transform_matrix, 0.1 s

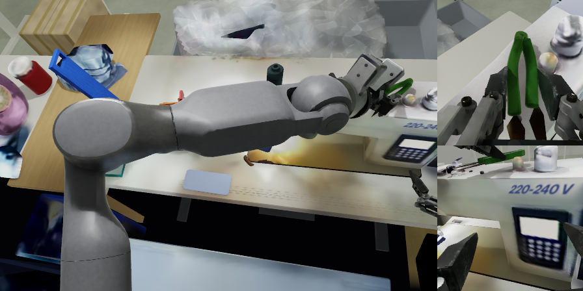R 421 -338 220, 93 24 -27, 25 -97 -1, 88. L 587 -273 267, 50 -66 -57, -80 -61 0, 30. Camera 154 -2 870, 44 18 -88, 8 -98 -16
right matrix: 0.262 0.247 0.933 0.421 0.053 -0.969 0.242 -0.338 0.964 -0.014 -0.267 0.220; gripper: 0.088
left matrix: 0.347 -0.796 0.496 0.587 -0.452 -0.605 -0.655 -0.273 0.822 0.003 -0.570 0.267; gripper: 0.030

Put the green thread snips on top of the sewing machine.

left matrix: 0.348 -0.795 0.497 0.587 -0.451 -0.607 -0.655 -0.272 0.822 0.004 -0.570 0.266; gripper: 0.000
